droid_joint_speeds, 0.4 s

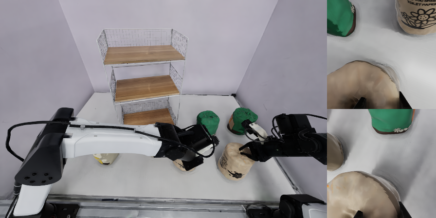R joints 3 50 34 -44 -25 -15, 211 -321 122, 42 43 -80, 47 -86 -21, 36. L joints -75 125 103 -35 -12 0, 189 -121 108, 36 -45 -81, -91 -37 -20, 35. Camera -87 6 590, 76 0 -66, 2 -100 2

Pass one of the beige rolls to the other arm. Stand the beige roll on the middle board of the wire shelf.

[-0.02, 0.02, 0.00, 0.00, -0.01, -0.01, 0.67, 0.00, 0.00, -0.01, 0.01, -0.01, 0.00, 0.68]
